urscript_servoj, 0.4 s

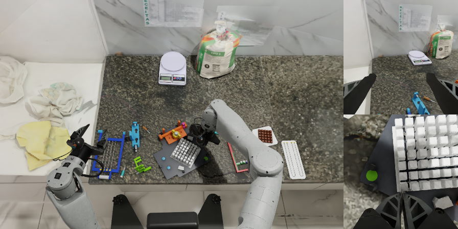R joints -9 -61 -13 -57 9 -30 77, 468 -155 38, -22 14 -97, 57 82 -1, 0. L joints 94 -84 -124 -128 4 49 -54, 461 292 272, 93 -28 -25, -28 -96 3, 82. Camera 8 12 1236, 47 -2 -88, -2 -100 2
servoj([-0.1586, -1.0707, -0.2246, -1.0007, 0.1520, -0.5240, 1.3419]) # right
rq_move(255) # right
servoj([1.6377, -1.4580, -2.1649, -2.2360, 0.0655, 0.8604, -0.9403]) # left
rq_move(0) # left

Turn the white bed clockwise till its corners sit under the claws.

servoj([-0.1196, -0.9608, -0.2827, -1.1781, 0.2083, -0.2793, 1.2590]) # right
